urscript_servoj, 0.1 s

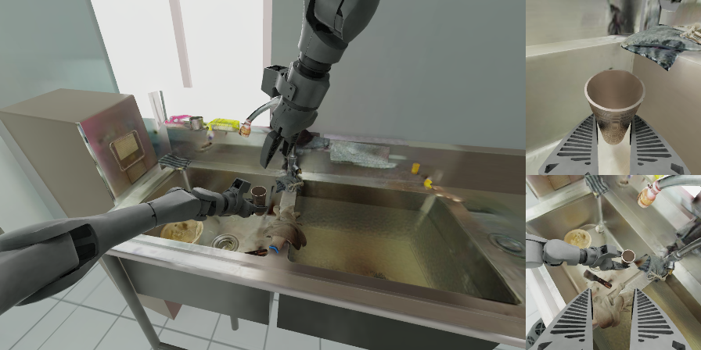R joints 90 -26 -120 -93 147 -60 -23, 552 -4 235, 39 21 -90, 67 -74 11, 69. L joints -4 39 72 -75 -61 21 -3, 760 43 -91, 67 -50 -55, -62 -79 -4, 57. Base. Camera 45 27 474, 86 0 -50, 1 -100 1
servoj([1.5774, -0.4599, -2.0973, -1.6185, 2.5743, -1.0547, -0.3953]) # right
rq_move(108) # right
servoj([-0.0726, 0.6780, 1.2622, -1.3103, -1.0654, 0.3585, -0.0513]) # left
rq_move(133) # left
set_base([0.000, 0.000, 0.0000])

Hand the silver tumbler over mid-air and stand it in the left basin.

rq_move(106) # right
servoj([-0.0829, 0.5604, 1.3063, -1.1553, -1.0980, 0.3445, -0.0182]) # left
rq_move(191) # left
